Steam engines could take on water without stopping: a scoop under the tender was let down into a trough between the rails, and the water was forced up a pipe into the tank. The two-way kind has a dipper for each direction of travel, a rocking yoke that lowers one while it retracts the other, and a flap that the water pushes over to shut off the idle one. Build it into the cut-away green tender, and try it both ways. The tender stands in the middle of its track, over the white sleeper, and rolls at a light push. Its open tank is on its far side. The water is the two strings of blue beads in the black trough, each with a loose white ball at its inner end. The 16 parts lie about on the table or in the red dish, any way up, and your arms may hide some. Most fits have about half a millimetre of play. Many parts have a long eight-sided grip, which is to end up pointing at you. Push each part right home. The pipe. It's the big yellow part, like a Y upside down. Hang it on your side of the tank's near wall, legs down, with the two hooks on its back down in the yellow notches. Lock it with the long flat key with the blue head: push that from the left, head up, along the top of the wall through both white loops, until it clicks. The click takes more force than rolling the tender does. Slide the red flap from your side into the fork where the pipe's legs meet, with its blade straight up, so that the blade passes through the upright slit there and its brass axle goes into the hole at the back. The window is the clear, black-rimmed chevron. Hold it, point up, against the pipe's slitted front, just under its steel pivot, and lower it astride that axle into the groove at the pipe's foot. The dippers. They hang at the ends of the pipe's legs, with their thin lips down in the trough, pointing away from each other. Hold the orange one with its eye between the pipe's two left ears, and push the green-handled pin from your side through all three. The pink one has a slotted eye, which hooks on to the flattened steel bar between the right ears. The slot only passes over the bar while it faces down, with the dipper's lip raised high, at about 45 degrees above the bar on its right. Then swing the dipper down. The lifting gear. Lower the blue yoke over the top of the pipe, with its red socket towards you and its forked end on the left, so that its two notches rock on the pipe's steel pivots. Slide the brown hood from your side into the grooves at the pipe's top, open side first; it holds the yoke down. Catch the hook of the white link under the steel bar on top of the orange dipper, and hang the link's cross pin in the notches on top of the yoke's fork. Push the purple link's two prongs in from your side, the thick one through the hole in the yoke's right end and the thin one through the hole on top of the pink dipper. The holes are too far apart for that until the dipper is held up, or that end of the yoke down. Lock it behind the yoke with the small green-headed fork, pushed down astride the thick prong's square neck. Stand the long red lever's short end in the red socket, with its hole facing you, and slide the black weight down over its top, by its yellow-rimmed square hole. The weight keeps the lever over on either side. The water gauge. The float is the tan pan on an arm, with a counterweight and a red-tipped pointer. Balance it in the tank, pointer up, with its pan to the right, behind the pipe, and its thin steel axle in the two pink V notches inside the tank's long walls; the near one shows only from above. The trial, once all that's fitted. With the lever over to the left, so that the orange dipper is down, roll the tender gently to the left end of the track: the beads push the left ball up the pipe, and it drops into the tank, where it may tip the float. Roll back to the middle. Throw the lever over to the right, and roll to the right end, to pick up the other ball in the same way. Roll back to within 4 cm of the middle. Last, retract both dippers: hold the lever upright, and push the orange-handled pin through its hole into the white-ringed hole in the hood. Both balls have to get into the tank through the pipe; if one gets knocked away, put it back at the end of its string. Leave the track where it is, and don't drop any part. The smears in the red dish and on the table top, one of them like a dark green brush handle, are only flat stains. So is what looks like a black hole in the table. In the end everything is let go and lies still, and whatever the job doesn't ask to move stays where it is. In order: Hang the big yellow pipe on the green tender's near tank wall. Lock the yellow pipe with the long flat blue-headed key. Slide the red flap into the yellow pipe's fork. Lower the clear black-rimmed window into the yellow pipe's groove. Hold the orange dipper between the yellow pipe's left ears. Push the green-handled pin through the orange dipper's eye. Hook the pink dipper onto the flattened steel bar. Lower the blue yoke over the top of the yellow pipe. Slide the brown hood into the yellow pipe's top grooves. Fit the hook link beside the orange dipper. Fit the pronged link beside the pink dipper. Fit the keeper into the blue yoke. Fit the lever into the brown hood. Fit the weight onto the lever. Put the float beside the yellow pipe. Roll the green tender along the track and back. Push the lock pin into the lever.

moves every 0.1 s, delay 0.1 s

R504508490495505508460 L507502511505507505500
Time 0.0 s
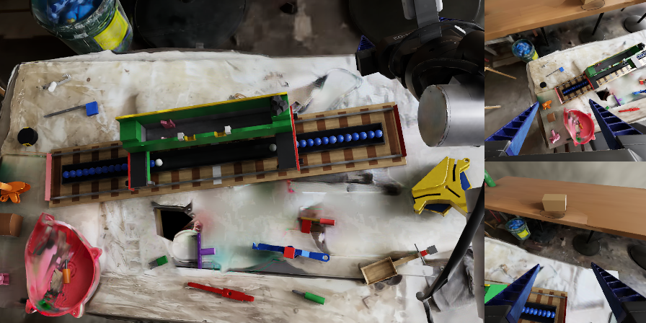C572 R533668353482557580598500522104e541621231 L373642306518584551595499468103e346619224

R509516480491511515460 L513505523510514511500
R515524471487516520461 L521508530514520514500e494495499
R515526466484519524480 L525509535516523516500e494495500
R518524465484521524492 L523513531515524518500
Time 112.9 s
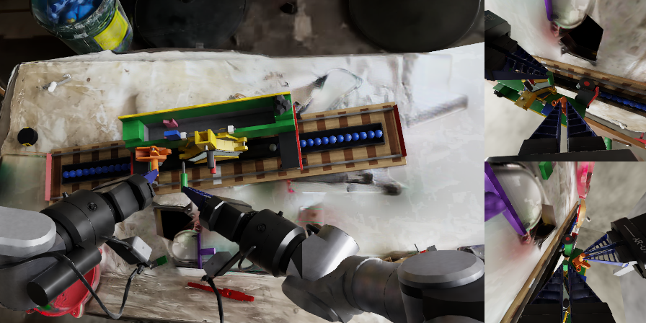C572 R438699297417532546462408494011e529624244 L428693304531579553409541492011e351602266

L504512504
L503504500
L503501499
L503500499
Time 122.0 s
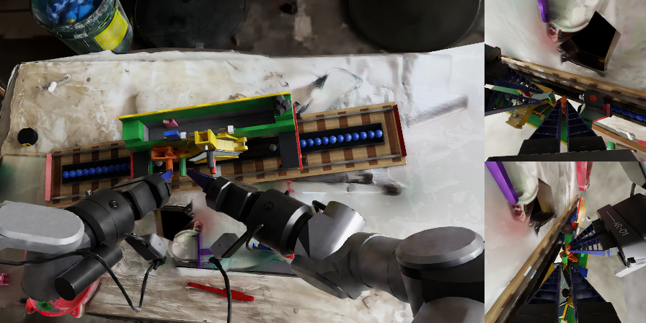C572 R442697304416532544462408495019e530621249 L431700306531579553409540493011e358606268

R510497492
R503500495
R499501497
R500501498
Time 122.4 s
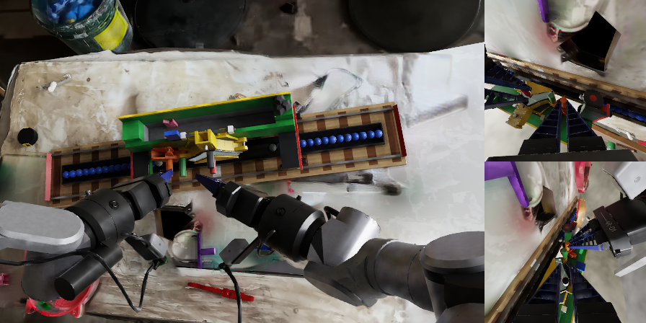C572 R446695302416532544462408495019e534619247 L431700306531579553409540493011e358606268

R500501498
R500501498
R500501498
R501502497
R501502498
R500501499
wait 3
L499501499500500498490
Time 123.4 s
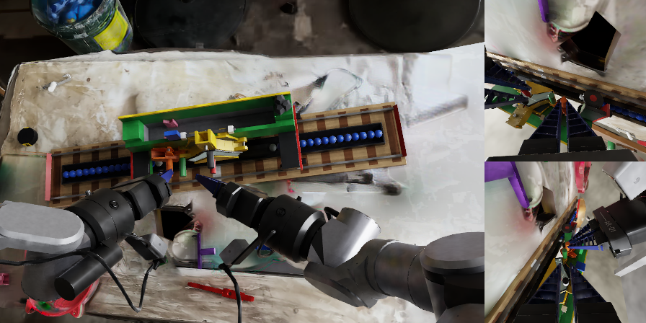C572 R446695302416532544462408495019e534619247 L431700306531579553409540493011e358606268

L498501499500500495490
L495502499500500494490
L494503499500500495490
L494503499500499496490
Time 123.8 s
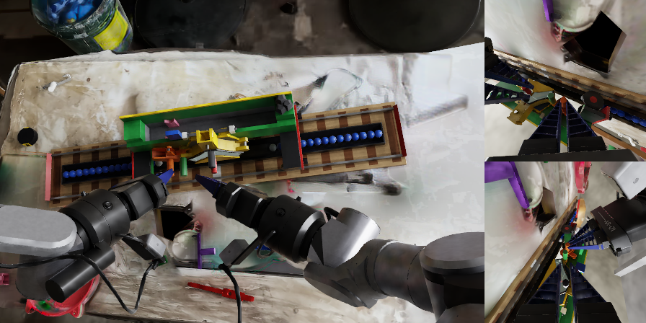C572 R446695301416532544462408495019e534619247 L432700306537576553412547494011e356606266

L495504499500499499514
L496505499499499502500
L498506498499500503500
L500507495498500503492
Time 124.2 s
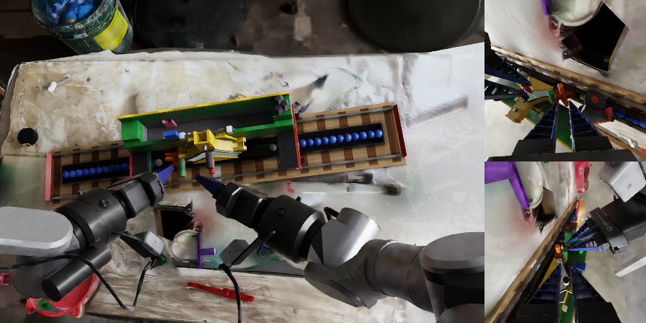C572 R446695301416532544462408495019e534619247 L431700308538575554413548494022e355606265

L499508493498500504491
L500507493
L502505493
L501504494
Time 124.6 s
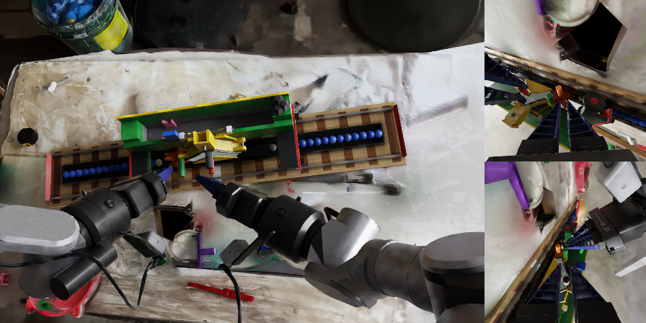C572 R446695301416532544462408495019e534619247 L431701308535577554411545493014e356607266

L501504494
L501504494
L501503494e498503496
L500503494e498503496
L500504493
L500504493
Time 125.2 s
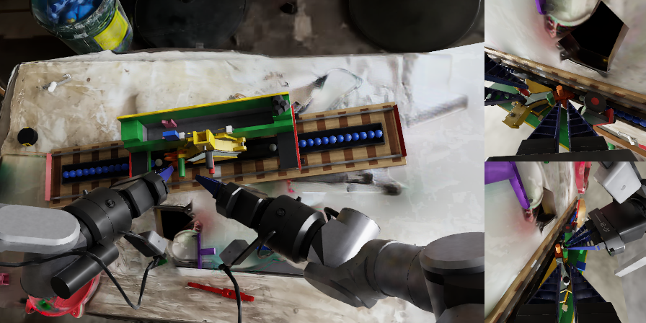C572 R446695301416532544462408495019e534619247 L431701308535577554411545494014e356608265

L500503494
L500503494
L500503494
L500503494
L500503494
L500503494
L500503495
L500502496
L499502498
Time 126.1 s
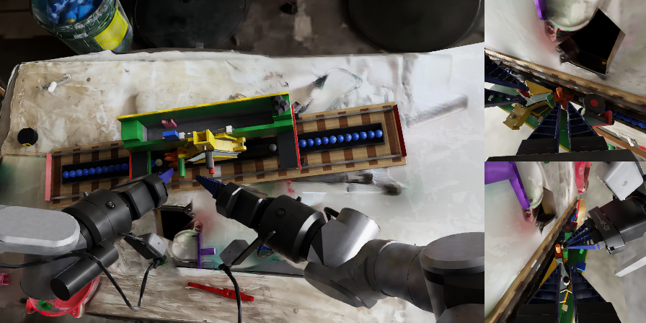C572 R446695301416532544462408495019e534619247 L431702307535577554411545494014e356607265

L499502498
L494490491
L489478484499499500500
L475470486497490500500
L465465491495483500500
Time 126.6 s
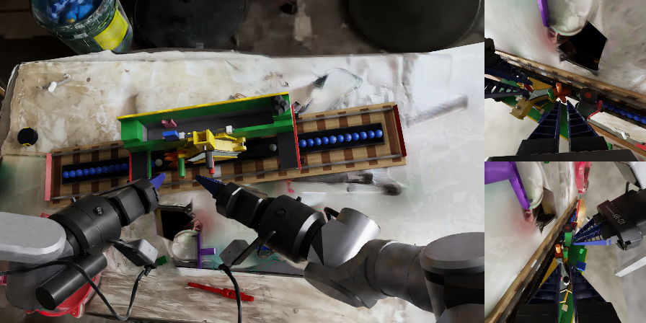C572 R446695301416532544462408495019e534619247 L427696303532578554411544489014e352604264

L457469496493477500515
L453476497493472500515
L450482494493471502508
L448488488492472502500
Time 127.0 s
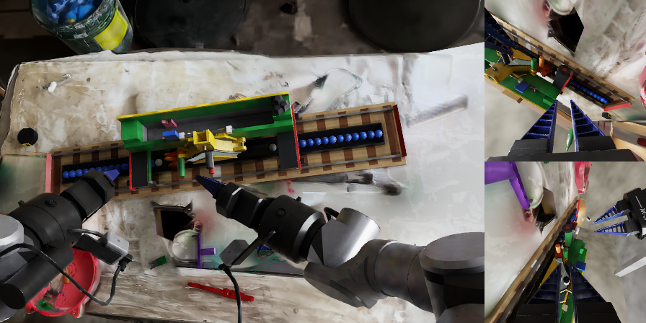C572 R446695301416532544462408495019e534619247 L407685301511584553421540453028e344596262

L448491483492473503500
L448493479492473504500
L452495475493474504500
L452497472493475505500
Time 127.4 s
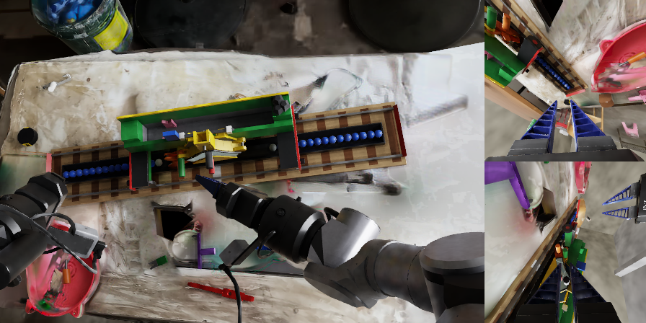C572 R446695301416532544462408495019e534619247 L385682293486590542446529421029e339592259

L454499467492476505500
L456500466492476506500
L458501462492477507500
L459502461492478507500
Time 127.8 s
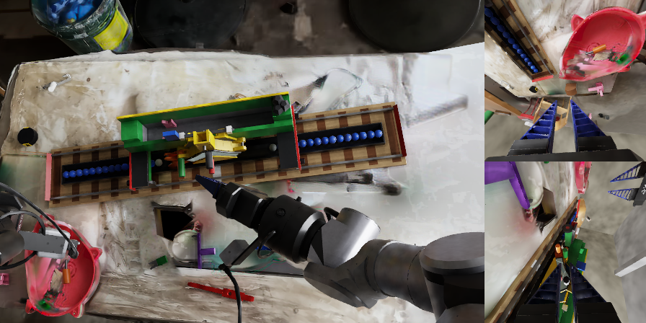C572 R446695301416532544462408495019e534619247 L366682280467592522477515404029e335589255

L462506460492479507500
L465509461492480508500
L472517469493485507500
L479522478496489505500
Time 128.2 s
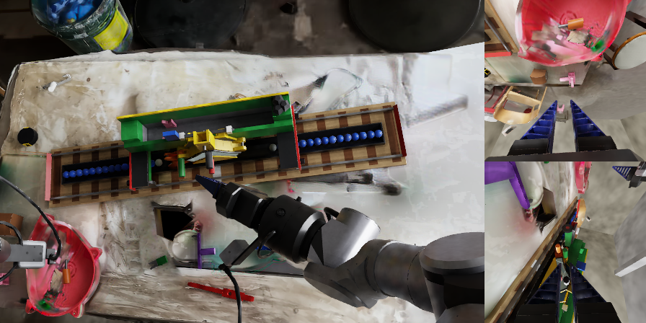C572 R446695301416532544462408495019e534619247 L350685264454589500506503400029e333589251

L489524485497494502500
L492523492e504508502
L497513497e503504504
L500503501
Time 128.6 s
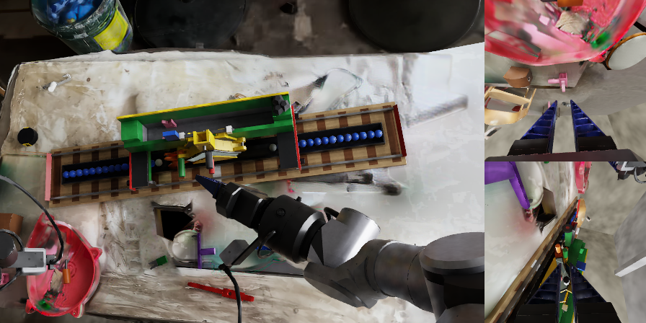C572 R446695301416532544462408495019e534619247 L345694259451587493513500401029e334593250

L502501502
L502501501
hold
hold
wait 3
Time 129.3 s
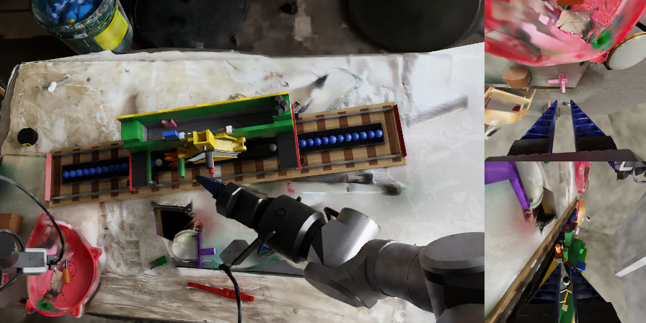C572 R446695301416532544462408495019e534619247 L345694259451587493513500401029e334593251

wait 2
L497505500
L494510499
L492513497
L494510496500500501500
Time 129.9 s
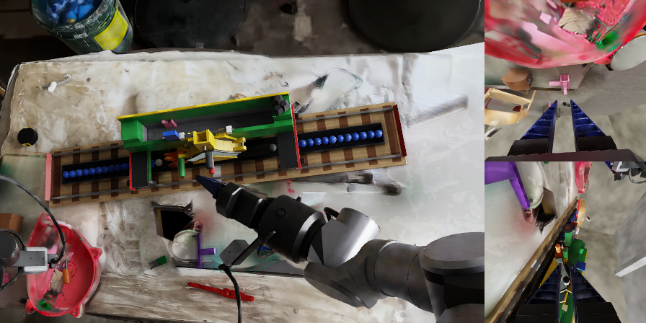C572 R446695301416532544462408495019e534619247 L344697260451587494513501401029e335594251

L494509496
L493511496
L492513496
L495509497
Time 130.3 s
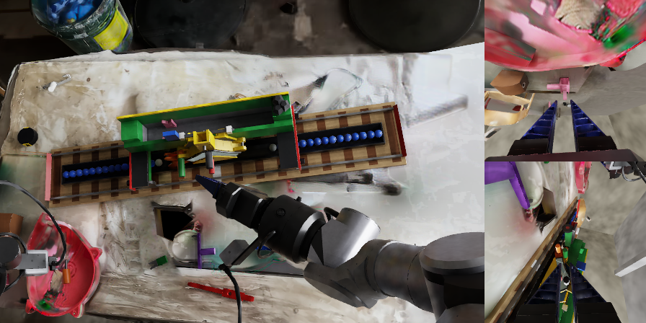C572 R446695301416532544462408495019e534619247 L341701259451587495513501401029e335596250

L495509496
L494511497
L495507496
L496504497
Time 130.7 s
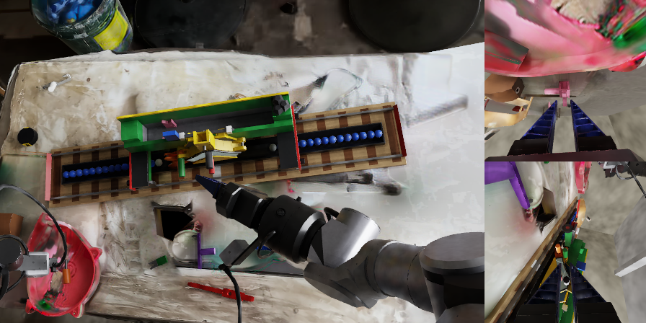C572 R446695301416532544462408495019e534619247 L339705259450587495513501401029e336597249

L497504498
L498503498499500501471
L500501498499500501471
L500500498500500500485
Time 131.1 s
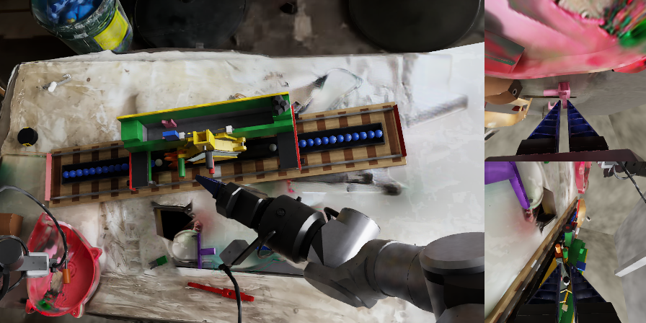C572 R446695301416532544462408495019e534619247 L338706258450586494513501401011e336598249

L499500499500500500493
L499500498500499500493
L499500498499499500493
L499494498
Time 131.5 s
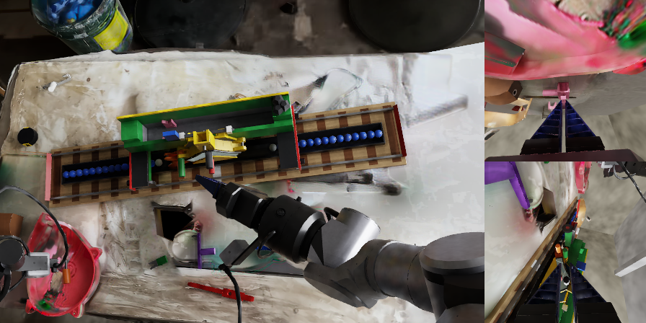C572 R446695301416532544462408495019e534619247 L338706258450586494513501401008e336598249

L499488499
L497484501
L497485502
L498485501
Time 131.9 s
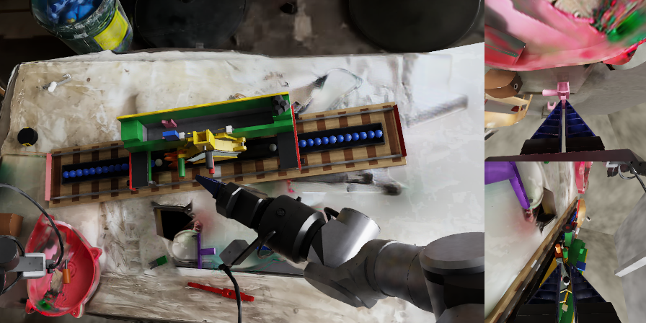C572 R446695301416532544462408495019e534619247 L339702258450586493513500401008e335595249

L498484501
L498484501
L498486502
L498492502
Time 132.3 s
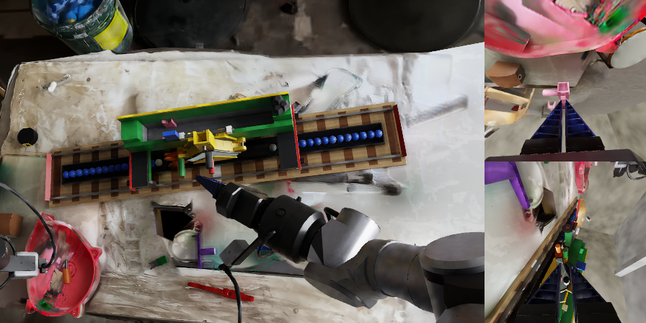C572 R446695301416532544462408495019e534619247 L339696258450586493513500401008e333592249

L497496501
L497497500
L497498501
L497498501
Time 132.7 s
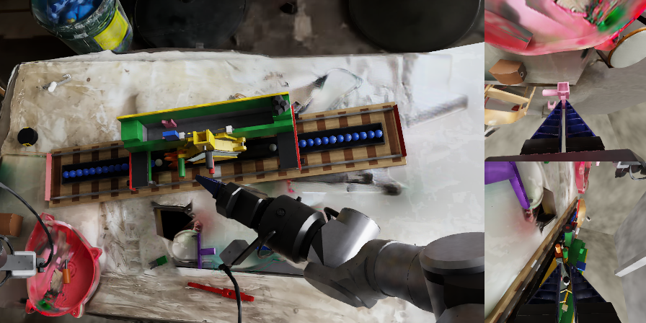C572 R446695301416532544462408495019e534619247 L339695258450587493513500401008e333591249

L497498501
L497498501
L497498501
L497498501
L498499500
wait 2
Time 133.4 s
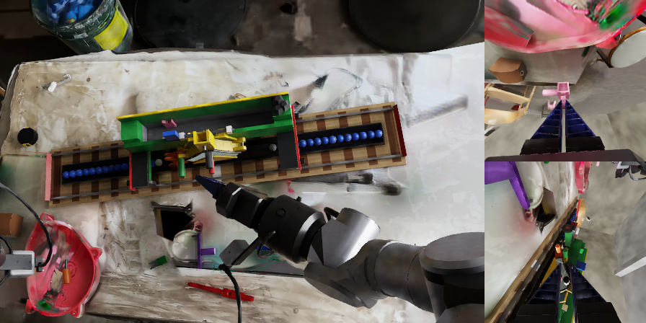C572 R446695301416532544462408495019e535619247 L338695258450586493514500401008e332590249

hold
R502485499497500504510 L511494505499493495493
R503470499494501508510 L522488510497487490493
R506455501489503514505 L532481522497482486493
R506446500484505520500 L536478522495477483493
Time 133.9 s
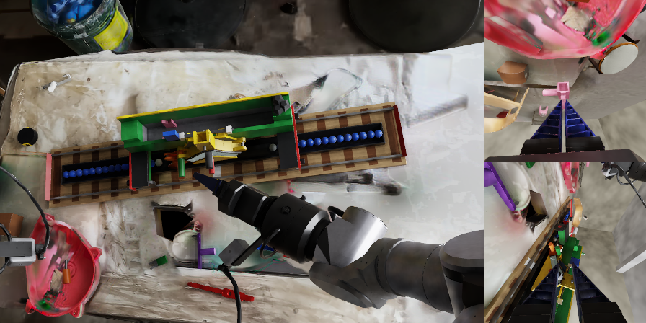C572 R447688301414528543470405503028e539615248 L345692259461590482527493404008e332587251

R508443500481505524500 L539476528495474481493
R508444498479505526500 L541475528494473481493
R510448499479506526500 L542474529495472481493
R510452498478506527500 L543474528494471480493
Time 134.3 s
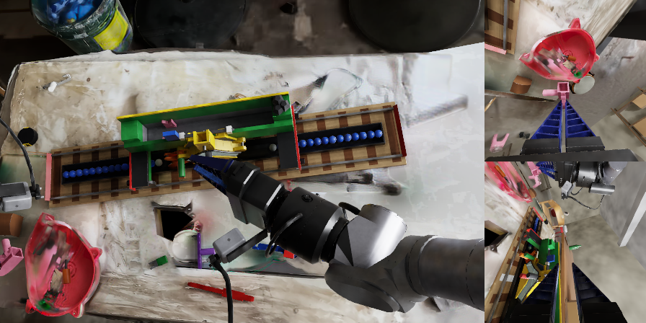C572 R451665301412508546508406532028e548607248 L364681267498593463556470423008e332581254

R510458498478506527500 L542474528493471480493
R511463498478506527500 L544475527493472480493
R512470498477506527500 L546475525493472480493
R512474498477507527500 L545476524492471480493
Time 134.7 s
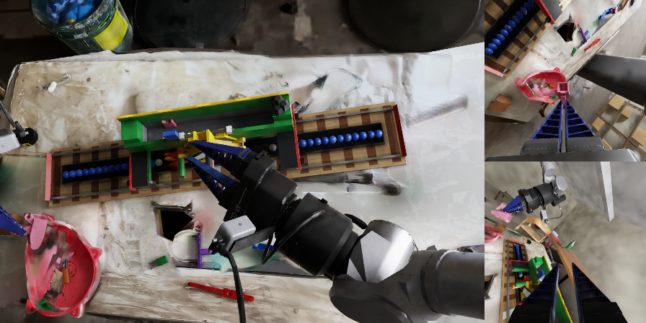C572 R456647301417488555548433557028e552604245 L383669277542582461569443456008e332582254

R511482498478507526500 L545476524492471479493
R511487499479506526500 L545476523492472479493
R506494503482505522500 L545476522492472479493e498520481
R502500506485505519500 L546475522492472479493e497522476
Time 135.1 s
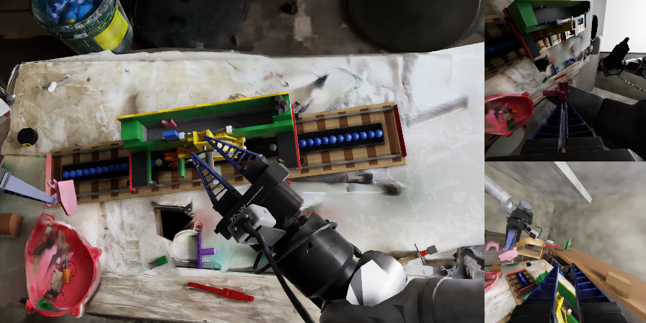C572 R460641300430477568572477566028e553606242 L403657287578559479559420493008e332586250

R494499511491503512500 L547474521492472478493
R489498514496501504500 L546473521492472478493
R493496511 L546474520492472478493
R498497504 L546473520492472478493
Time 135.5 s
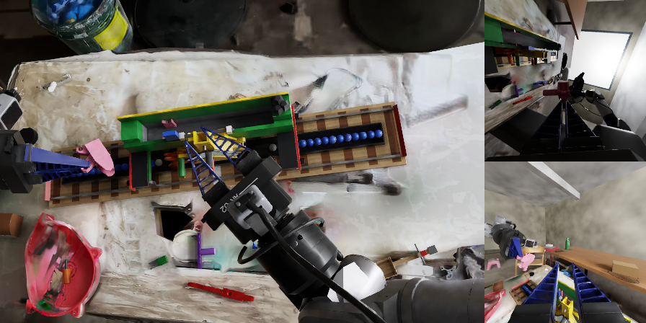C572 R458641304437475573576495565028e550609242 L422646297594531511528407523008e331595240

L545473519492473479493
L544473519492474479493
L538475517493478481493e531545470
L532479514494481484493
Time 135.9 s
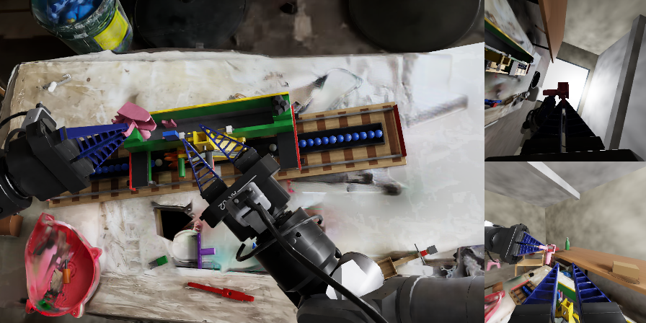C572 R458641305437475573576496565028e549610242 L441635306588507546488408538008e337610228

L522483512496484488493
L519488507497489490493
L510494504498494495493
L504498500
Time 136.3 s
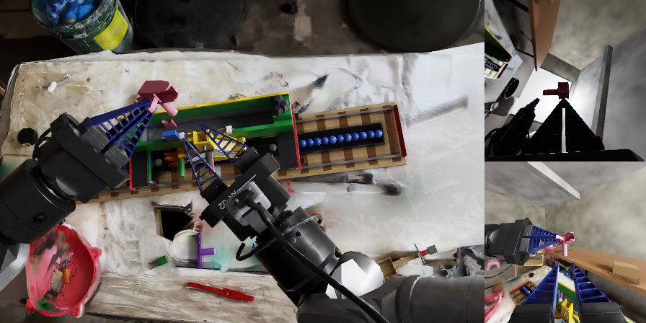C572 R458641305437475573576495565028e549609242 L449629311578497563466414538008e349622220

hold
hold
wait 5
R495498506
R491496511500501501500
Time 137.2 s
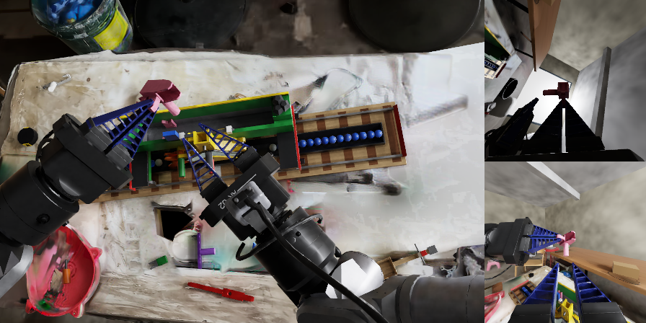C572 R458641306437475573576496565028e549610242 L450629311577497564465414538008e350622219

R494496508
R495498507
R494499508
R494497507
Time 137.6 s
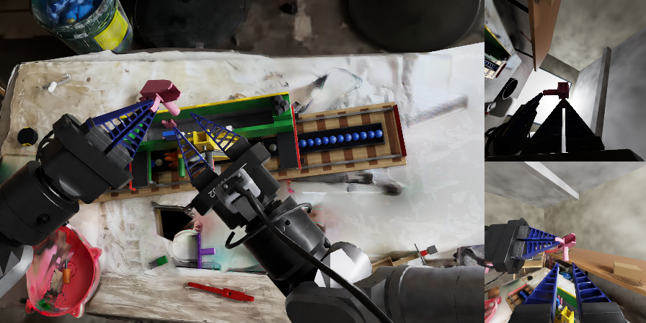C572 R455639309438474574577497564028e547610244 L450629311577497564465414538008e350622219

R496499506
R496499505
R495499505
R496499505
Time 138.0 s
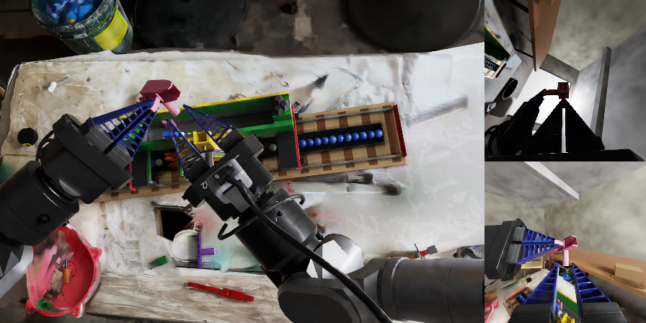C572 R453638312438474574577497564028e546611245 L450629311577497564465414538008e350622219

R497499505
R498500503499500499472
R499500501499500500472
R500499500500500500487
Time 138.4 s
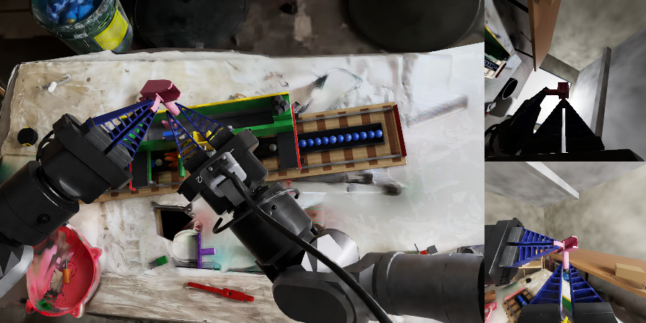C572 R452638313438475574577497564012e545611246 L450629311577497564465414538008e350622219

R500499499501500500490
R500499499501500500490
R500499499501500500490
hold
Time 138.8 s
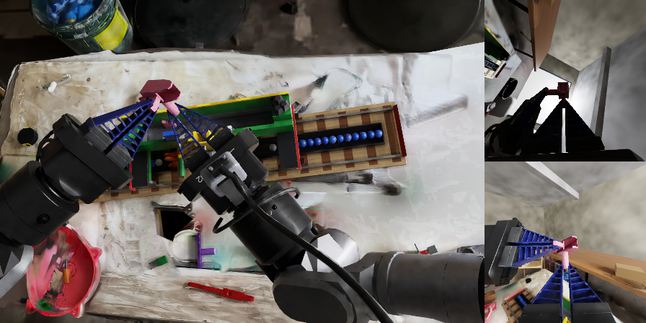C572 R452638313438475574577497564011e545611246 L450629311577497564465414538008e350623219

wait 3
L500501500500500500514
L500501500500500500513
L499501500500500500509
hold
hold
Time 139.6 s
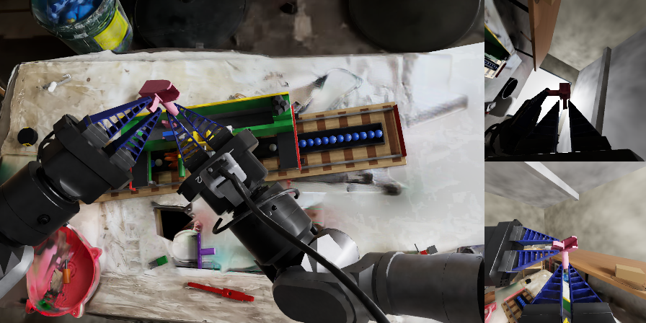C572 R452638313438474574577496564011e545611246 L450629310577497563465415539019e350622219

hold
L491500493
L482500485
L478502482
L479501483
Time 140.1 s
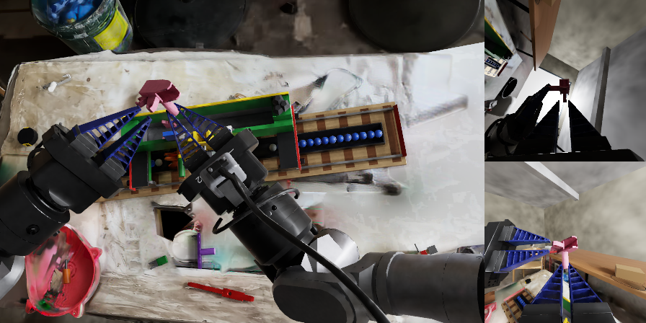C572 R452638313438474574577496564011e545611246 L446629307577496564464415538019e348621214

L488501490
L496501497
hold
hold
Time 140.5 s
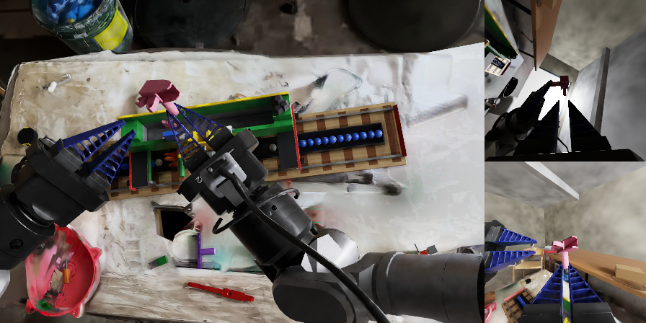C572 R452638313438474574577497564011e545611246 L442629303577497564464415539019e347619209

hold
L498508499492499494540
L496517498483497488540
L496526497475495483540
L495529497472495479540
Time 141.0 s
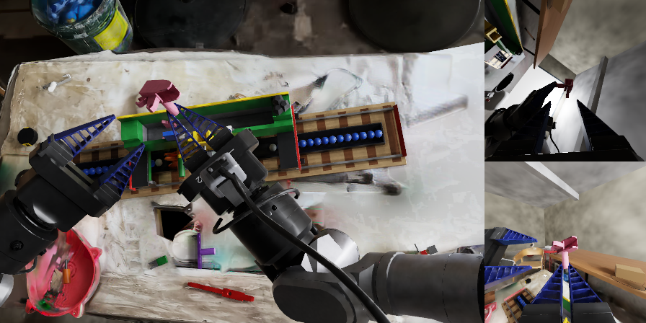C572 R452638313438474574577496564011e545611246 L440634303575499566454428551060e348619207

R504502507492506503490 L495530496472494478537
R508503513484512505490 L495531496472493478520
R509510513480515505490 L495531496472493477506
R509519511477516503490 L495531497472493477500e518506486
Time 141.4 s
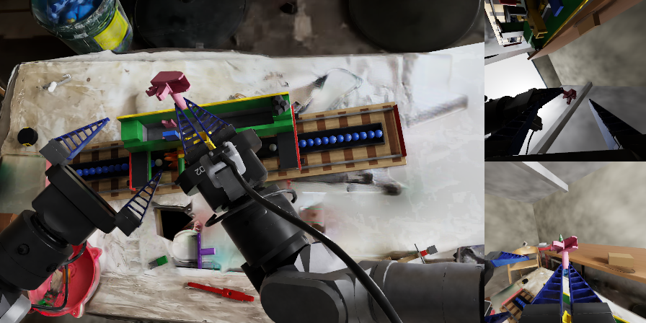C572 R455641317448485584584509553011e545612244 L437646302569506572432473568102e352621202

R509528506476514499490 L495530496473493476500e520507485
R510531502477513496490 L493530498474491476500
R512538497478513491490 L494530497475491477500
R513541492477511488490 L496528496476492477500
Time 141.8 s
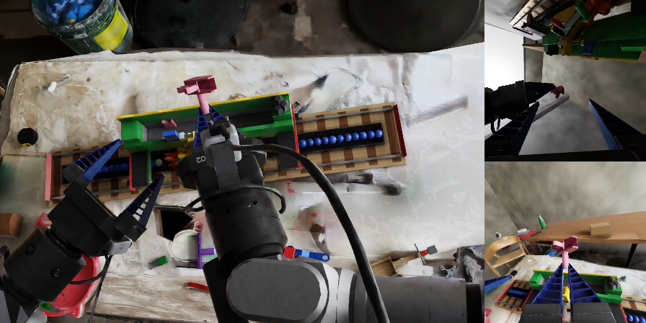C572 R460656318469520593594519528011e543616241 L435658301565513575424526560102e358623197

R517543488478509484490 L497525497479493480500
R518541488481508481490 L497522497482494483500e512504494
R518540487483507481490 L499516498486495486500e513504493
R520539489485505481490 L496513499489495489500
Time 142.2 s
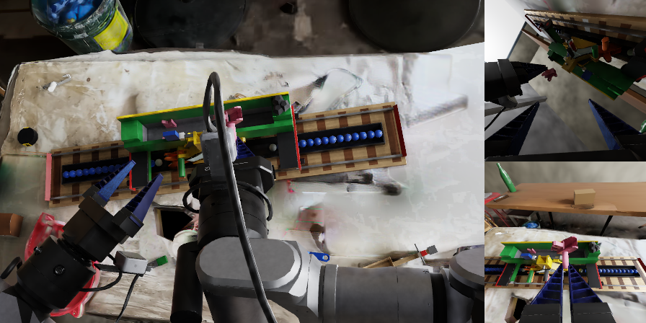C572 R468676312490555583599501511011e536620244 L433668300562519576432562539102e361624195

R516535496490503486490 L498507500494497494500
R510531502494503491490 L501503500
R505526505497502495490
R500519509
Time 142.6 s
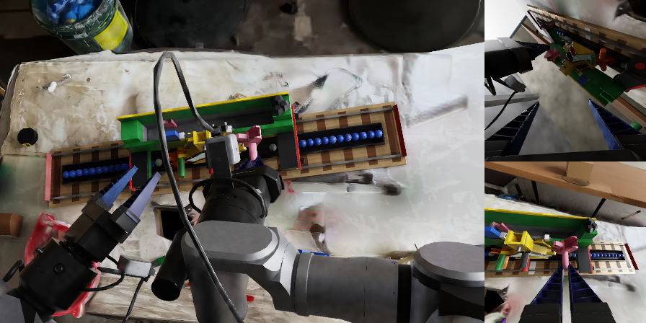C572 R473690309505568574598485508011e529623246 L432671300560521577435569532102e363624194

R500510506 Le508502496
R500502503 Le508502496
R500499502 L498500501
R500499502
